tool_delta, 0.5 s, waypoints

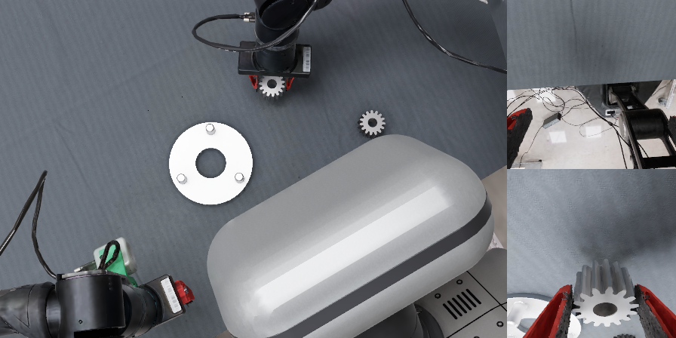R 29 983 287, 0 98 -21, 100 -1 -4, 41. L -131 845 -63, 12 99 -7, 90 -8 42, 98. Camera 1033, 0 99 15, 100 0 0

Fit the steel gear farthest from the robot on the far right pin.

R432402504500500495459
